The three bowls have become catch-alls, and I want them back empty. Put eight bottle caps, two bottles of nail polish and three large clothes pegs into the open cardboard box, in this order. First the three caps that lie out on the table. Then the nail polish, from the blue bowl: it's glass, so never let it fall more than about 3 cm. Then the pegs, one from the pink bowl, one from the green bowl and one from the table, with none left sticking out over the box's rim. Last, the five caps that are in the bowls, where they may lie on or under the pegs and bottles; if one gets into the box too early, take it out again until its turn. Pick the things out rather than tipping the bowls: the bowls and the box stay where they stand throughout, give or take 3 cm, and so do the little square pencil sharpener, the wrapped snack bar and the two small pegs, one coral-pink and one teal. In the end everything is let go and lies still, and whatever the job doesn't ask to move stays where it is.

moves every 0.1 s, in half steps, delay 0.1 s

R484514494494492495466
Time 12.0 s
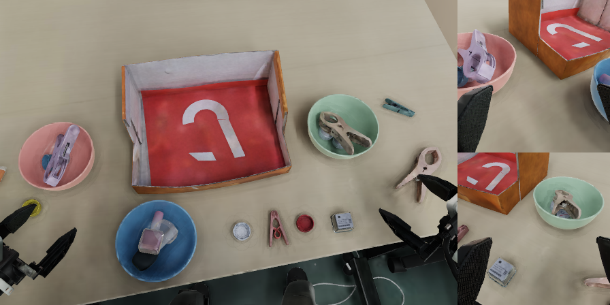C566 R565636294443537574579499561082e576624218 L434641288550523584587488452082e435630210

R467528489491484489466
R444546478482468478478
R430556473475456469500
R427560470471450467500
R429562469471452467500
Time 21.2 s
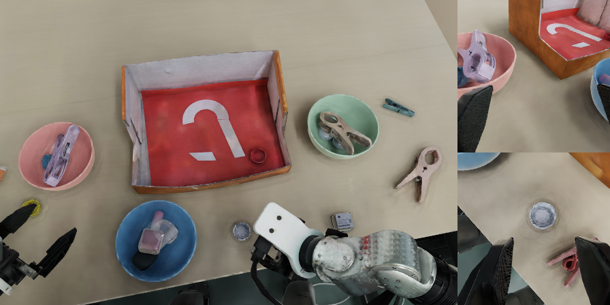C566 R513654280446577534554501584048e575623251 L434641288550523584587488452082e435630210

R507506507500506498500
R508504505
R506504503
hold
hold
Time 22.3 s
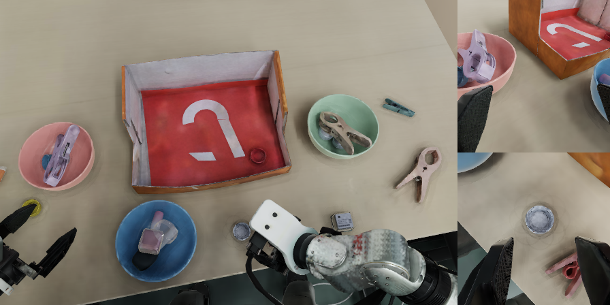C566 R511657282447577535556502583048e573626251 L434641288550523584587488452082e435630210

R472542519
R476536516e483508512
R483524512
R485518509
R489508505
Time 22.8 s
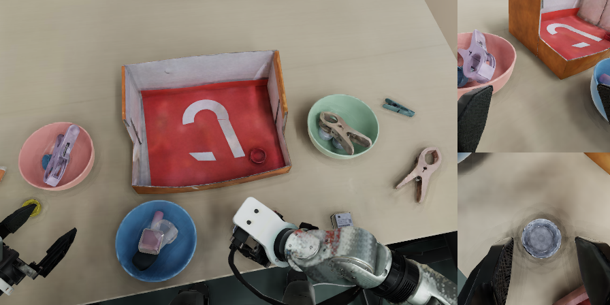C566 R507665286448578535557501582048e568629253 L434641288550523584587488452082e435630210

R492502501
R494496501502498502460
R494496501502498502460
R496496500500498500466
R496496500502498500471
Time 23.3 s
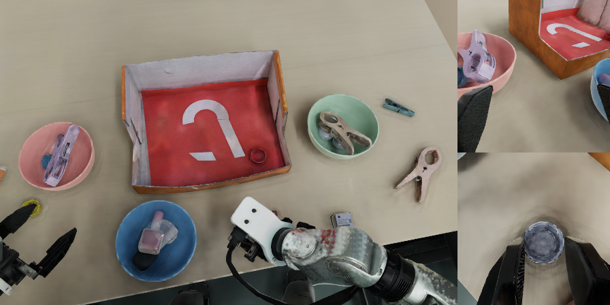C566 R506666286448578535557501582030e568630254 L434641288550523584587488452082e435630210

R496498498500498500471
R496498498500500502471
R496498498
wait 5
R500478502505500507490 L482510500491496505466
R500456502509500511490 L464520502485492511466
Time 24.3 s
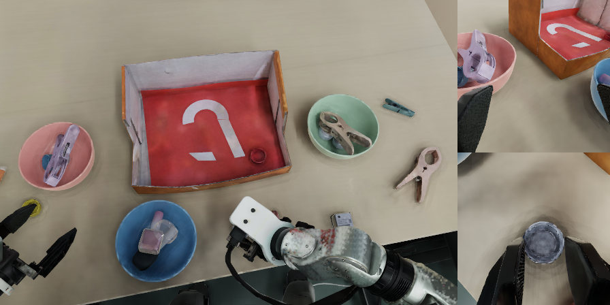C566 R505666286447577536556501583030e568629254 L434641288550523584587488452077e435629210

R499420506511502515490 L438536502468484521478
R499396508510504517490 L423544502455478528495
R503400530503506510490 L422546500449474531500
R505416553500508502490 L424546500451474529500
R507454591491514493490 L432542497459478524500
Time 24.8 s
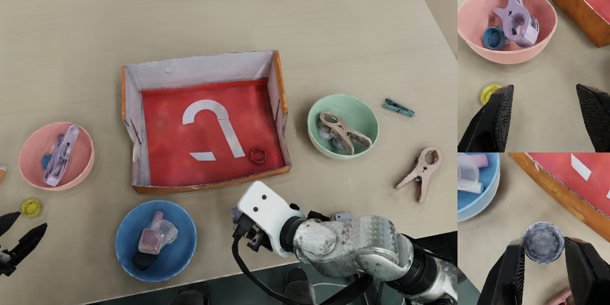C566 R505647291441568544559499581030e568625258 L421648289534552579593493464050e429623213

R512484616483518488490 L438538498466480521500
R512524622476518479490e453446568 L452530495474486515500
R514550618477518473490e443448563 L462524494483490512500
R511576588475516469490 L474514495489494507500
R506586561475514471490 L484506496496496504500
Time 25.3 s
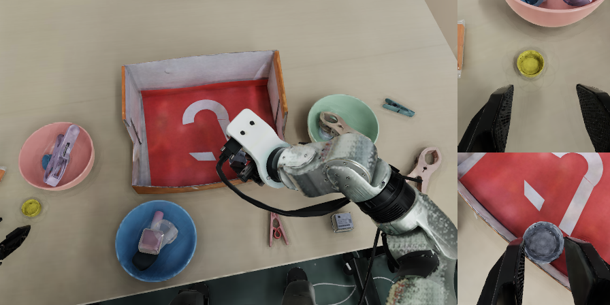C566 R504646313452578539565502576030e559614273 L411655288520570569597498475050e426618218

R506578537482510476490 L490500499
R507564527492508483490 L492500499
R506542519499506492490 L492498499
R500524516 L492498499
R503508512 L494498499
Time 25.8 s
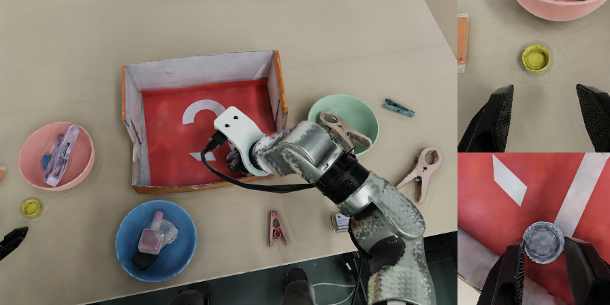C566 R503662319464588532569502572030e550614277 L410655288518571568597498476050e426618219

R503500510 L496498502
R503496508502500498514 L498496502
R503496508502500498512
R503494508502502498510
R501492510
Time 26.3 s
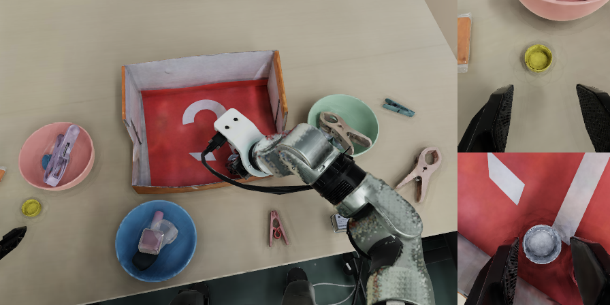C566 R504663319464588532569502572040e549614277 L410655288517571568597499476050e426618219

R501492508
R500494504
R502496502
hold
hold
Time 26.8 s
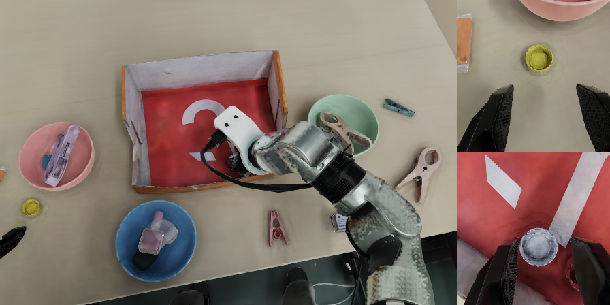C566 R503662320465588533570501572040e549614277 L409655288517571569597499476050e426618219

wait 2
R507474495 L502514516
R511448489 L503528530
R532422479498502502514 L504544539
R545414470496506504514 L506556535
R590434469494512503508 L507552529
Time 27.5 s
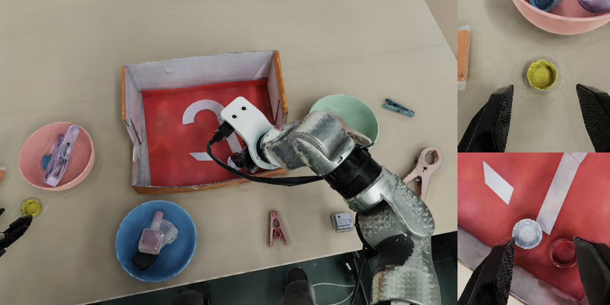C566 R509653319468588535572499569049e553610277 L410658294518569570597499476050e426620224

R614458465493514505500e595466455 L508548525
R643484482494518503500e603458440 L506538517
R639494496493518507500 L507530513
R627504519493516505500 L505518507
R631506540496518502500 L506510505
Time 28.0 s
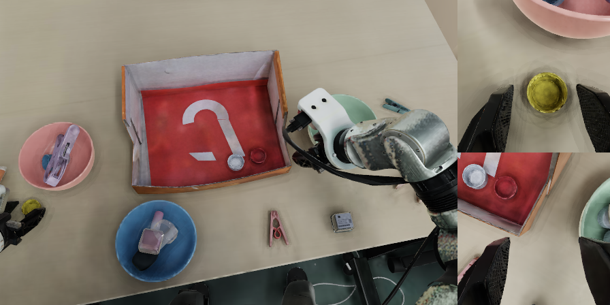C566 R536645316470588536581504559053e570602268 L411665299517571569597499476050e428623230

R608508543496514500500 L506506503498502500460
R598508540496512498500 L506506503500502500460
R572508525496508498500 L506504503500502500464
R555510516498506498500 L506504503500502500471
R528510505 L504504500498500500471
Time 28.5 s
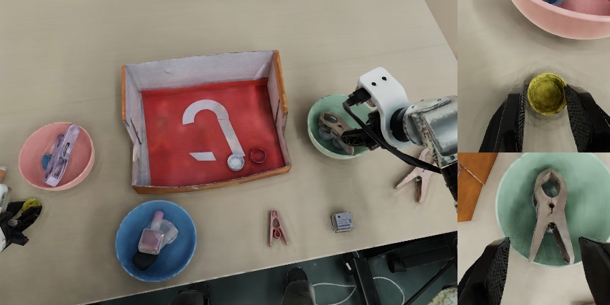C566 R556644324472588537586506551053e572598267 L411665300517571569597500476030e428623231

R514506503 L504504500498500500471
R506506499 L502504498
R504504498 L502504498
R504504498 L502504498
R506504499 L502504498
R506504499 L502504498
R504504498
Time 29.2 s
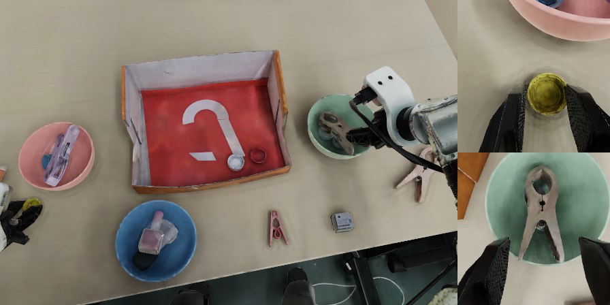C566 R557645325472588537586506551053e572598267 L411665300517571569597500476030e428623231

R504504498
hold
hold
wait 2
L499480490
L496458481
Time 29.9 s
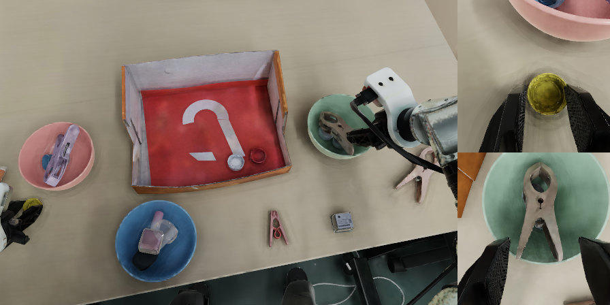C566 R558645325472589537586506551053e572598267 L411665300517571568597500476030e428623230

L497418472500506500490
L500380476504514500490
L531378491504522502490
L560394504504524502490
L602432523502530502490
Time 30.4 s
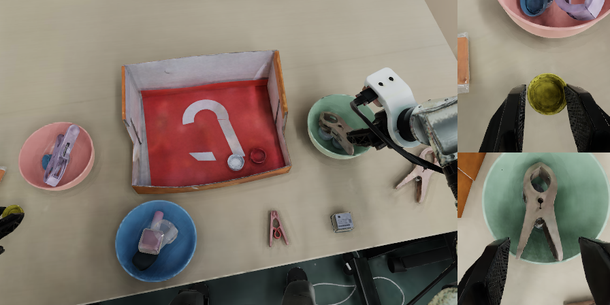C566 R558645325472589537586506551053e572598267 L413650293521575563595500469030e424615226

L625456535497534506490
L642480543495538508490
L643496539489538509490
L641508535487540509490
L639512532483540508490
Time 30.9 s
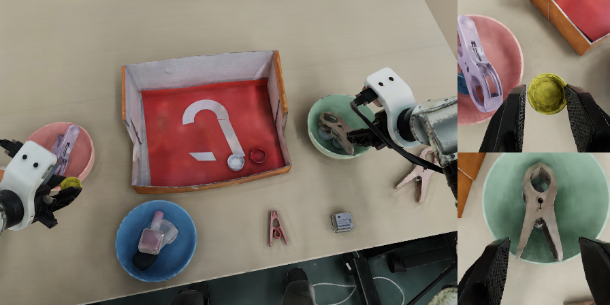C566 R558645325472589537586506551053e572598267 L442642302534576555583503444030e425612236

L635514532483540510490
L631512534485538513490
L627516537487534513490
L624518541489532513490
L610534541491528511490
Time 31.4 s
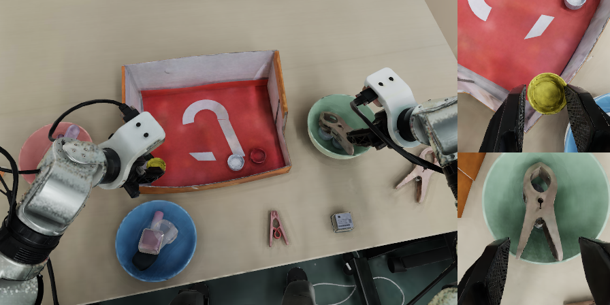C566 R558645325472589537586506551053e572598267 L479644311545584532557500418030e439612260

L596550544495524510490
L568560539497518506490
L550560537502516504490
L529550533504510502490
L523540529506506503490
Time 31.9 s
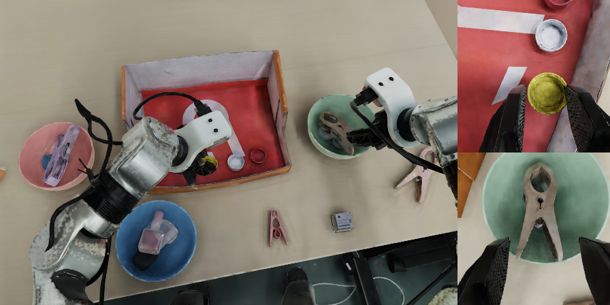C566 R558645325472589537586506551053e572598267 L494657316545587520545497411030e453613269

L512522523
L508510519
L502498516
L503492512
L503490510504500498514
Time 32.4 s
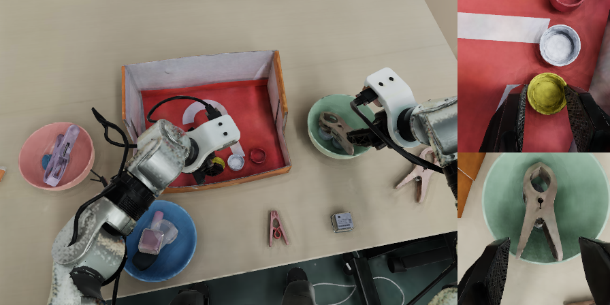C566 R558645325472589537586506551053e572598267 L497663318544588519544498410030e458616270

L503488510504500498512
L503488510504500498510
L503488510
L503488508
L503490506
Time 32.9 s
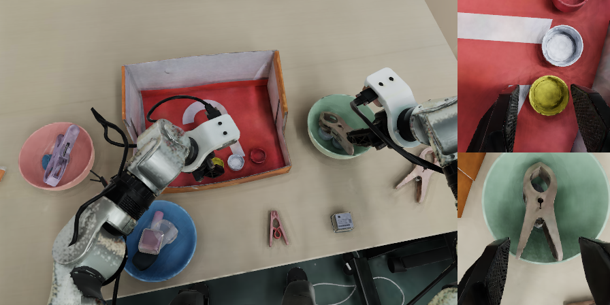C566 R558645325472589537586506551053e572598267 L497663318544587520544498410040e458615270

L504492504
L502494504
hold
hold
hold
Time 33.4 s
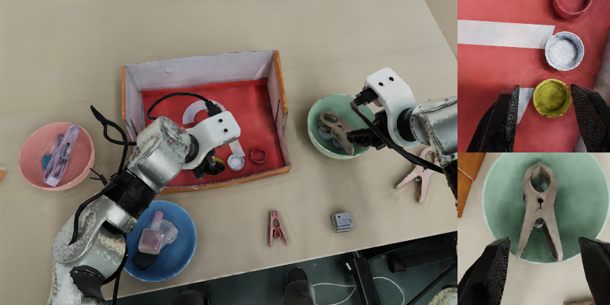C566 R558645325472589537586506551053e572598267 L497661319545587521544499410040e458615270

hold
L490478495
L481456490
L474438481508522505500
L474432475514546505500
L473440469517566510510
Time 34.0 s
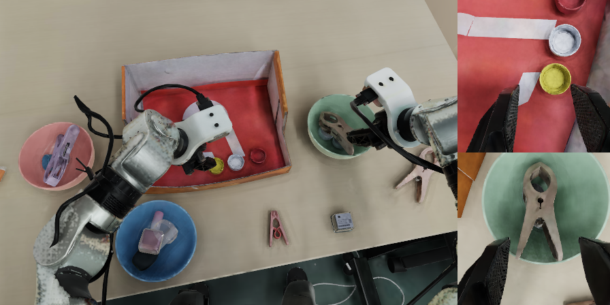C566 R558645325472589537586506551053e572598267 L492653318544587522539503408040e453612270

L475450465519572512510
L474462459521574512506
L470468457523576512500
L471476453523576512500
L471484451521576512500
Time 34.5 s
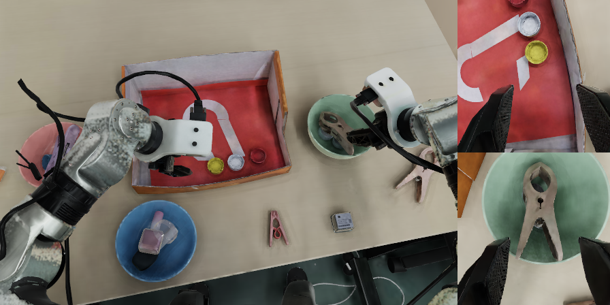C566 R558645325472589537586506551053e572598267 L485642310546588510482521404050e442605265

L471492449521574512500
L471494451523574512500
L471496451523574510500
L471498449523576510500e478482478
L469498449521574510500e478478478
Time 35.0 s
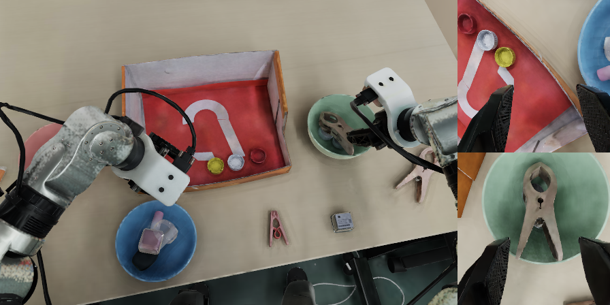C566 R558645325472589537586506551053e572598267 L479641300540592502432531433050e436603260

L467502444519574510500
L474504439517574508500
L468504440519572508500
L465504444517566510500
L469500449517558508500e483478474
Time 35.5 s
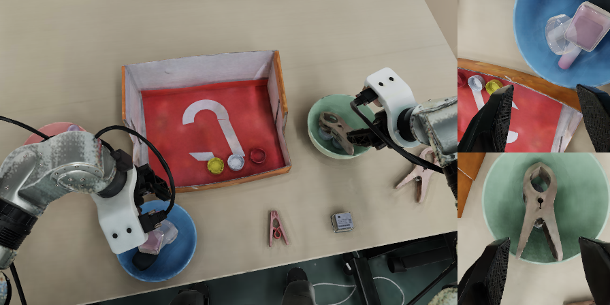C566 R558645325472589537586506551053e572598267 L472641290532595497408530477050e432600256

L472500455514546505500e484474476
L474504455508536505500
L486510464500524502500
L490506477500516500500
L497504486498506500500
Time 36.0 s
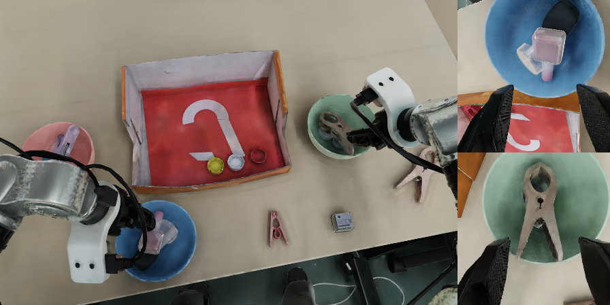C566 R558645325472589537586506551053e572598267 L467640282526596498404527509050e429597252

L499502492
L500502496
hold
hold
L502522496488498503505
L505544494479498508505
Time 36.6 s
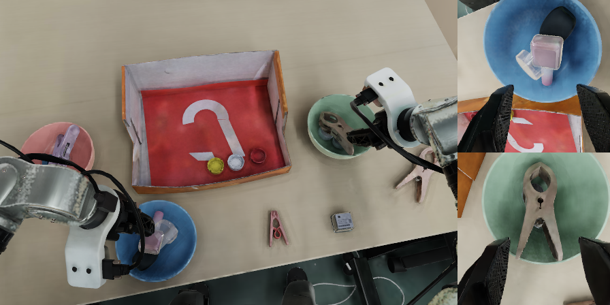C566 R558645325472589537586506551053e572598267 L466641281526597496404526512051e430597252

L509560491473498511500
L505564488472496515500
L503558488481498512500
L501552490489498507500e509514509
L499540492e502508502
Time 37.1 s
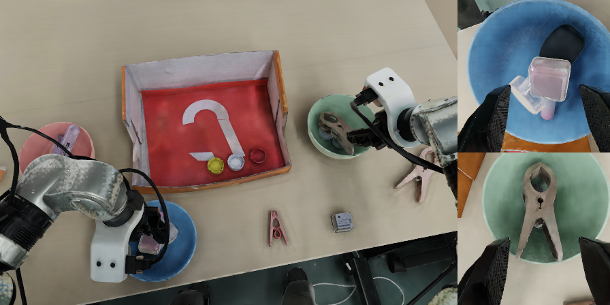C566 R558645325472589537586506551053e572598267 L469652279519596481403520509054e433602258

L501532494
L502518496
L500510498
L500502500500498500460
L500502498500498500460
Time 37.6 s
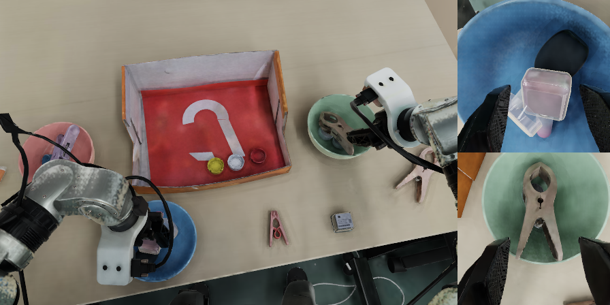C566 R558645325472589537586506551053e572598267 L469657278517597481402519508048e434604258

L500502498500498498460
L500502498498500500465
L500502498498500500465
L498502498498500500465
hold
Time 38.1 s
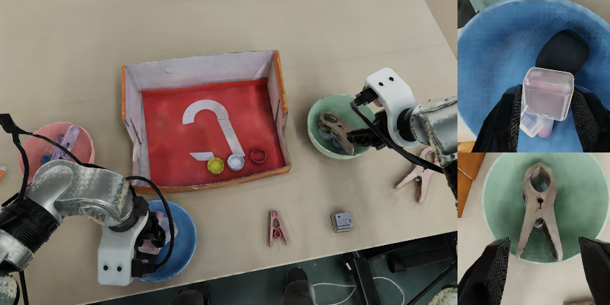C566 R558645325472589537586506551053e572598267 L469657278518597481402519508036e434603258

hold
L500470498
L500440498
L502428498
L507436495
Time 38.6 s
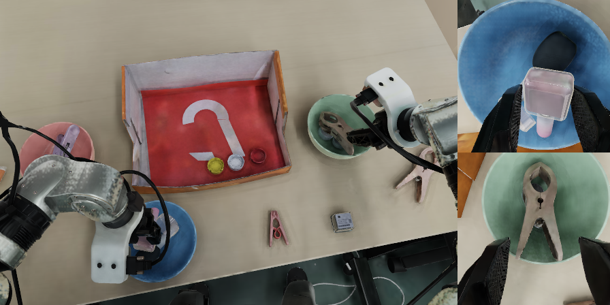C566 R558645325472589537586506551053e572598267 L468651279517597482402519507036e433600258

L507464495
L506482499e502480500
L504496500e502488500
L502496502
hold
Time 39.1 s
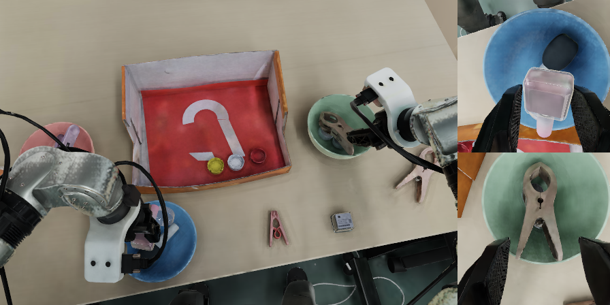C566 R558645325472589537586506551053e572598267 L469645278518596480402520507036e433595257

hold
L500498504
hold
hold
hold
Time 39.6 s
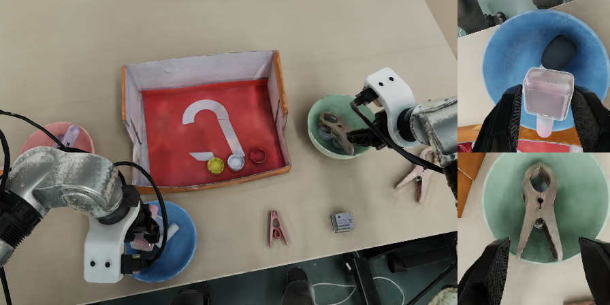C566 R558645325472589537586506551053e572598267 L469645278518596480402520507036e434595258

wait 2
L501486512
L500472524
L511472553500482500490
L520482576498466502490
L526494595498444504490e552486545
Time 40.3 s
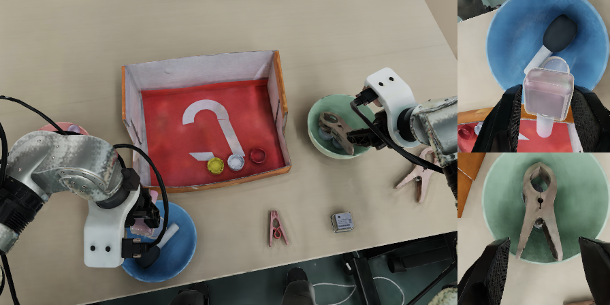C566 R558645325472589537586506551053e572598267 L470641284518597483402519504036e437593261

L524498599500430504490e554486540
L518504598501420506490
L518510594501418506490
L519524588501422506490
L516536584501424506490
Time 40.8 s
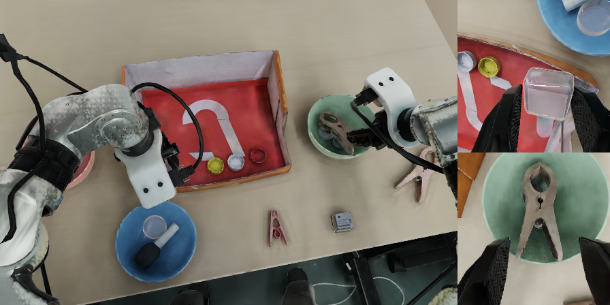C566 R558645325472589537586506551053e572598267 L476642305519598494411515457036e448592269

L508554561502434504490
L498566540504442504490
L490568519503460506490
L495566508501476506490
L496550502500490504490
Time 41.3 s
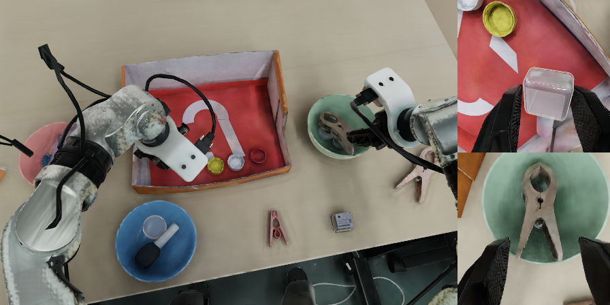C566 R558645325472589537586506551053e572598267 L478654315518598503435514425036e454598272

L494536501
L494518503
L494508503
L496502502502500504514
L496502500502500504512
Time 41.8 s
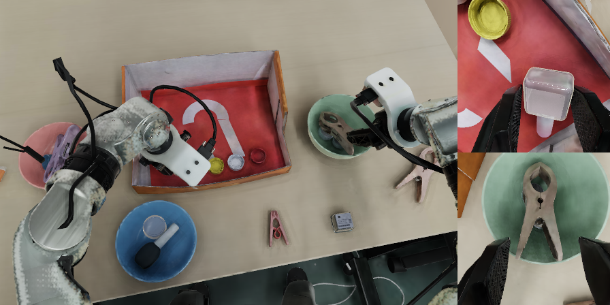C566 R558645325472589537586506551053e572598267 L478660315518598503438514423036e455601272

L496502500500500504510
L496502502
L496500502
hold
hold
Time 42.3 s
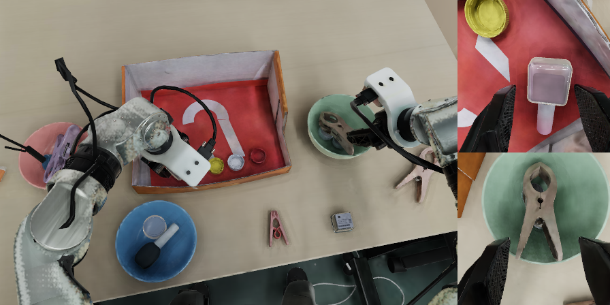C566 R558645325472589537586506551053e572598267 L478660315517599503438513423046e455601272

hold
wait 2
L496474500
L492448497
L486422484499476494500
L491414471495452485500
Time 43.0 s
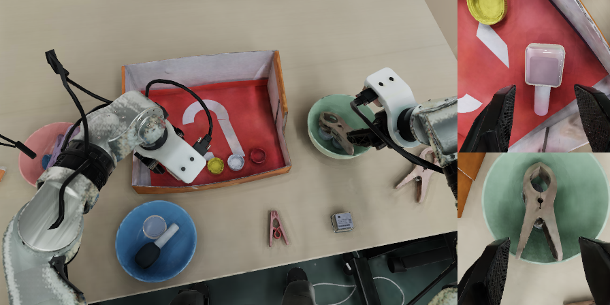C566 R558645325472589537586506551053e572598267 L475652316515599506440514421046e451596270

L490432445494434481500
L498456425492430479500
L497482413490428479500
L499492413492428479500
L497500415492426479500e451504445
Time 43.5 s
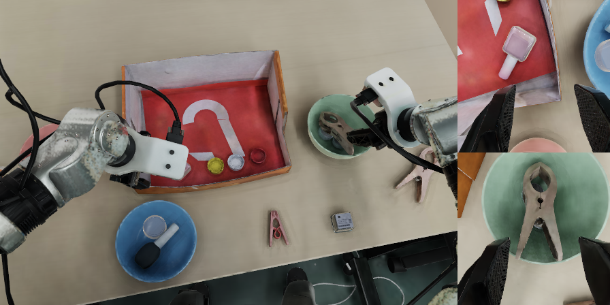C566 R558645325472589537586506551053e572598267 L470642304522597513486516402046e437587260

L493500415492426481500e457512445
L493500415494428481500
L491496415494428483500
L491502413494434483500
L493506413492440483500
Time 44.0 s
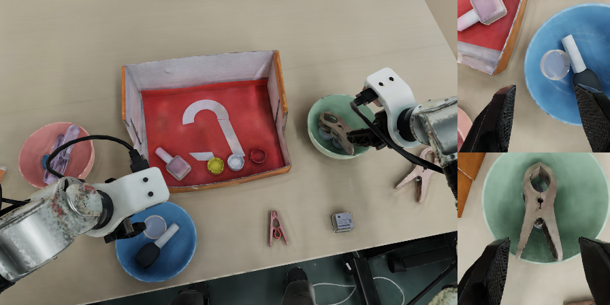C566 R558645325472589537586506551053e572598267 L466641286524593526549512413046e428587245

L497514427493454485500
L502520440493464487500
L508524465495478489500
L506526479495484493500
L507518493494492495500
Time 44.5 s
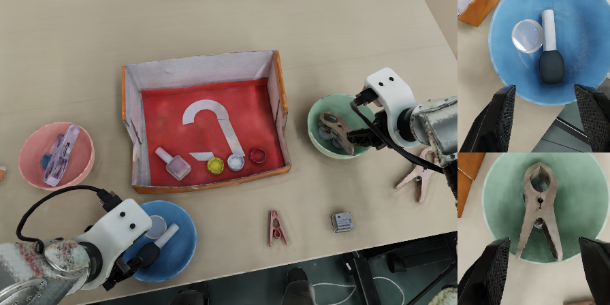C566 R558645325472589537586506551053e572598267 L464644276523592531570506429046e425587235

L505512494496496498500
L503508494
L501506494
L501506494
L503506494
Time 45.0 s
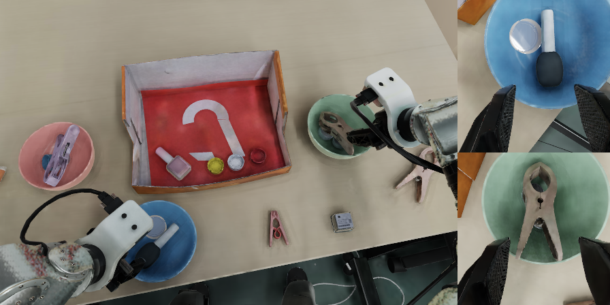C566 R558645325472589537586506551053e572598267 L464645275523592531572506431046e425588235

L502504496
hold
hold
hold
hold
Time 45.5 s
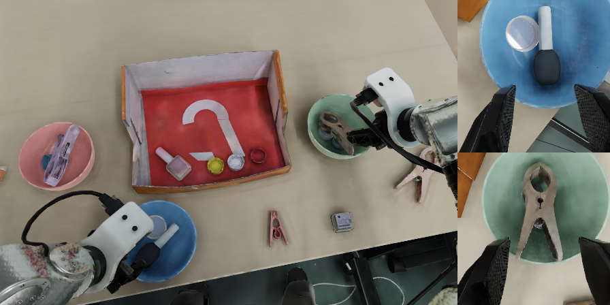C566 R558645325472589537586506551053e572598267 L465646275524592530572504431046e425588236

L504522502492498503495
L510544505483494506495
L509564507477490508500
L505568509477488508500
L503562508485490507500
L501554508494492503500
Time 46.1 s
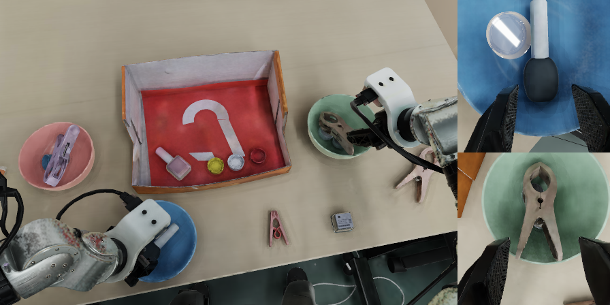C566 R558645325472589537586506551053e572598267 L468656275520596519573498432042e427592246

L499538508
L499528512
L497514512
L495506508
L495500506502502502460
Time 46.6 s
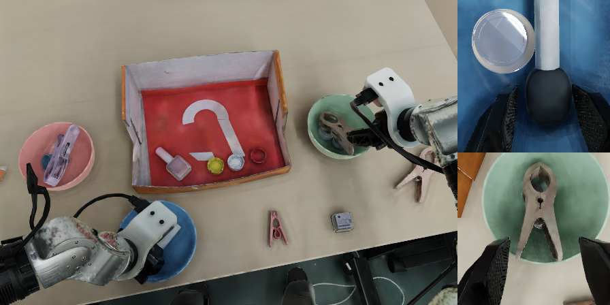C566 R558645325472589537586506551053e572598267 L469663276519597517575497434042e429596250

L498500504502502502460
L496500504502502502468
L496500504502500502468
L498500502500500502468
hold
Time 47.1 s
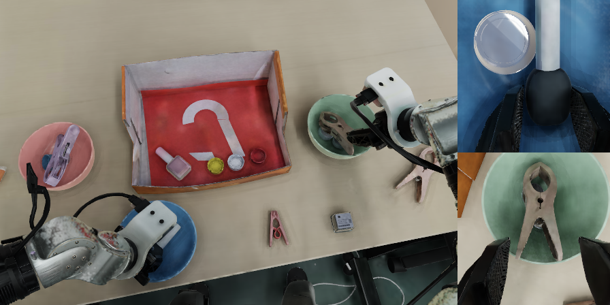C566 R558645325472589537586506551053e572598267 L468663276519597517575497434034e429596250

hold
L498478500502500500490
L498458500
L504436498509500493490
L511430493513502489490
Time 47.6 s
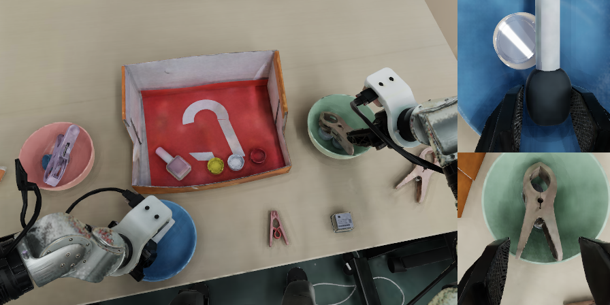C566 R558645325472589537586506551053e572598267 L466659278517596521576501435034e428593249

L509446489509500491490
L512466485503502492490
L510492481494500495490
L506504481492498497490
L506508484492498497490
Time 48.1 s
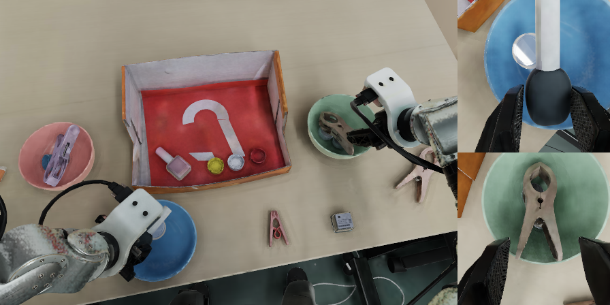C566 R558645325472589537586506551053e572598267 L467648279521593531575505434034e428584242

L507506489492498497490
L507504491494498497490
L507504493e496510502
L505502494e494514499
L504500498e494516499
